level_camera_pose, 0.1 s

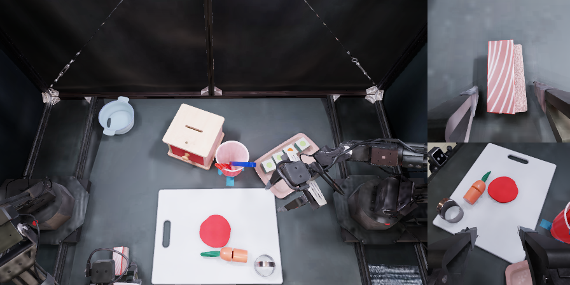R 147 776 226, -63 71 -30, -42 0 91, 50. L -278 923 68, -6 70 71, 100 0 9, 59. Camera 937, -1 89 45, 100 2 0
R537694307437571470458500591050 L431731267494570571600500509059

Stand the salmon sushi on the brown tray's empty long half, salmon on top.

R537694307437571470458500591052 L431731267494570571600500509055
